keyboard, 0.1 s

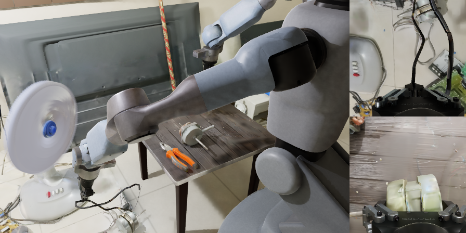R 149 688 1289, -7 100 -7, -55 2 84, 93. L -357 887 806, -30 94 17, 45 30 -84, 6. Camera 1196, 0 53 85, 100 0 0

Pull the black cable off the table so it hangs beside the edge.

R> x41 L> d1 f2 s1 z39
